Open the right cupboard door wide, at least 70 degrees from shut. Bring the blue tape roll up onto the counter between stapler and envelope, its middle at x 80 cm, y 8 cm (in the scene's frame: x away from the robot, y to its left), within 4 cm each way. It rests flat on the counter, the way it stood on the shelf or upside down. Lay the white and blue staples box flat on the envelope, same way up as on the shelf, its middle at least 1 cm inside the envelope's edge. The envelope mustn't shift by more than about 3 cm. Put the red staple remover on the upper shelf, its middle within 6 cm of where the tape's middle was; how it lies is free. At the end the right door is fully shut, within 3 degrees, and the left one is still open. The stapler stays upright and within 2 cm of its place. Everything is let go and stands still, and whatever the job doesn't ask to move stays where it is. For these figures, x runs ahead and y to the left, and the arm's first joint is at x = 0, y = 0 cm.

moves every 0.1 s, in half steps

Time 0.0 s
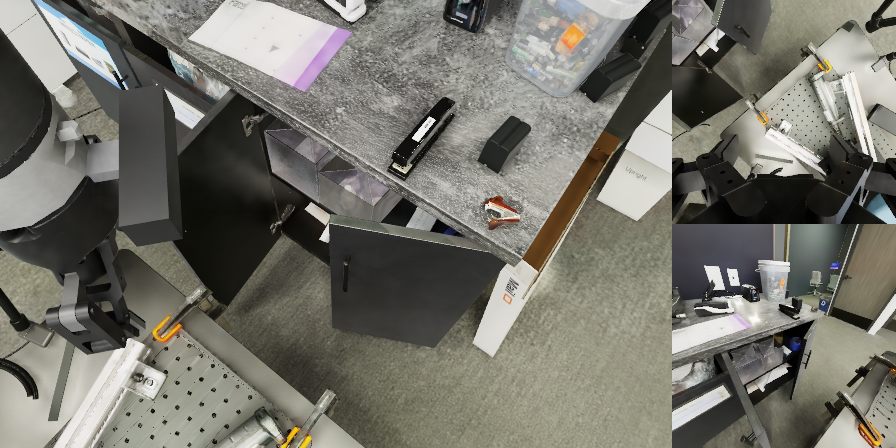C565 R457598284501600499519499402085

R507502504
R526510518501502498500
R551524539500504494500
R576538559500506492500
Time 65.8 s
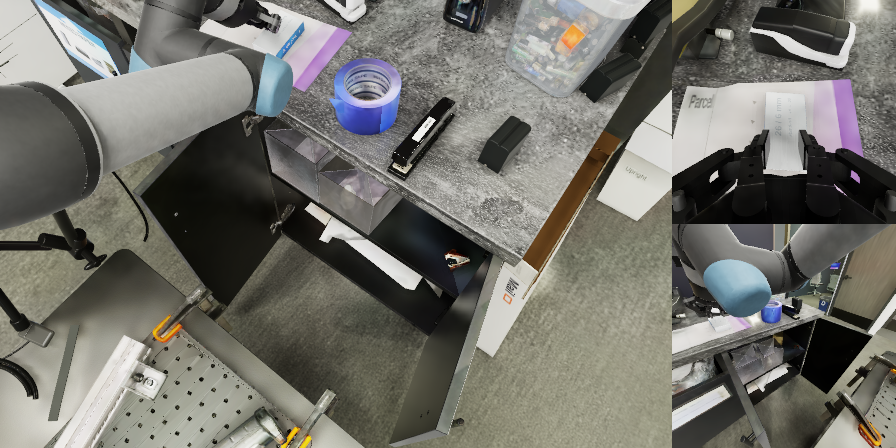C565 R468660428530579553587499451028

R491464489500500500472
R491462487500500500472
R495468490502502499487
R497480495
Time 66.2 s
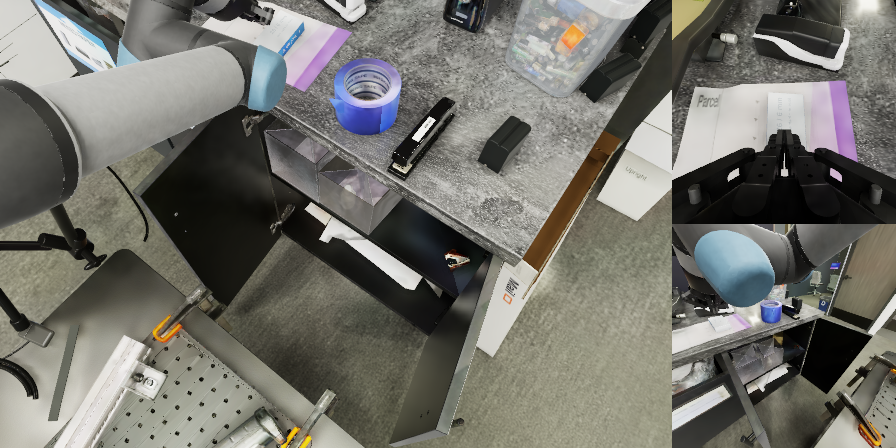C565 R467655426530579553587499451001

R498488499
R500492500
R500492500
R500492500
R500492500
R500494500
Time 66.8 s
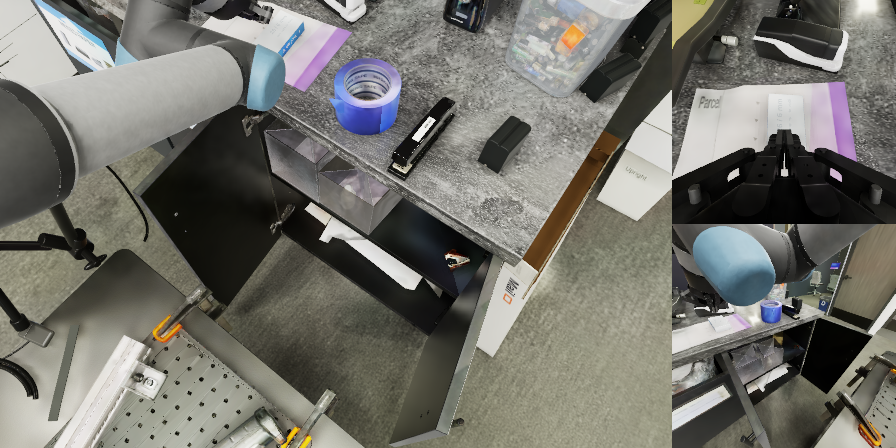C565 R466654426531579553587499451001

hold
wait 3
R528496471493500502499
R588488389481504509499
R647478286466510517499
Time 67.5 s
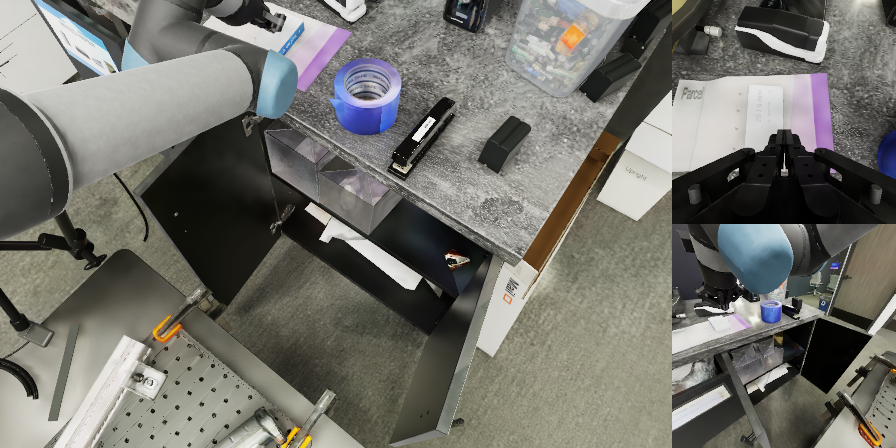C565 R476653413529584546586499449001

R611482329476508511499
R595484303476508516499
R574492292477508520499
R569488287477510522499
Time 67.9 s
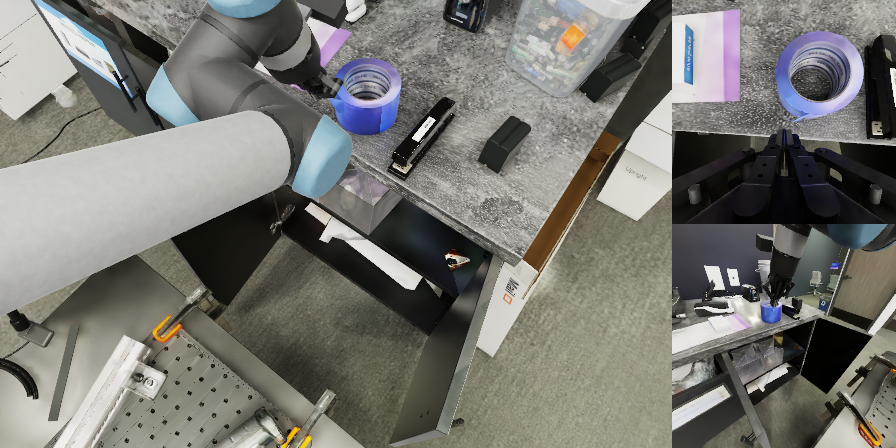C565 R493650375520593530583499445001

R528494402489504509499
R509500476
R504502499
R502504499
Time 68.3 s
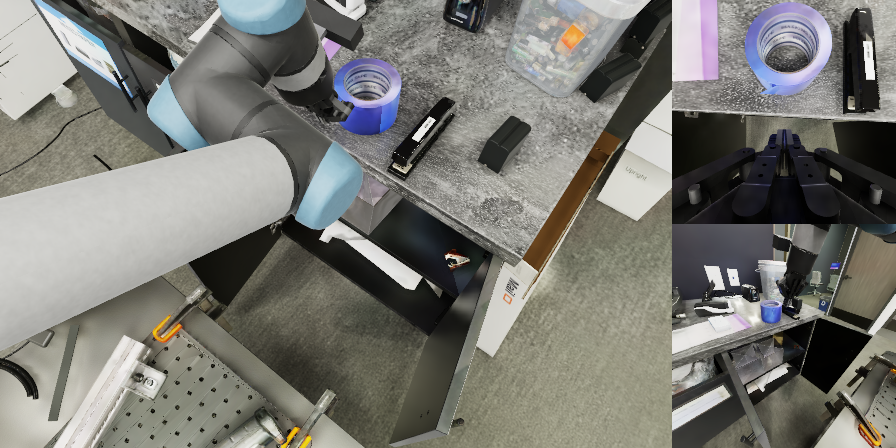C565 R495650367519595527583500444001

R502504499
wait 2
R522510488497502503499
R578530451486508506499
R650558393474514511499
R704582330461520517499
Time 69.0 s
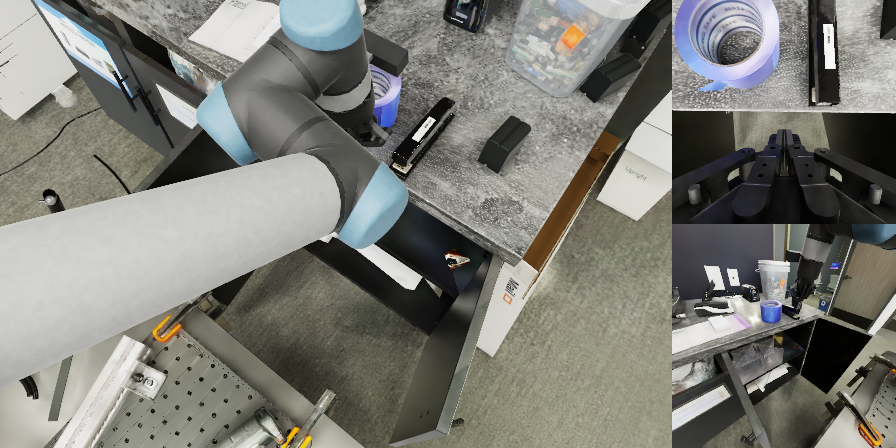C565 R513657355515598515579497439001

R723596275456522526499
R644562343471514520499
R629560324473514525499
R624562293474514530499
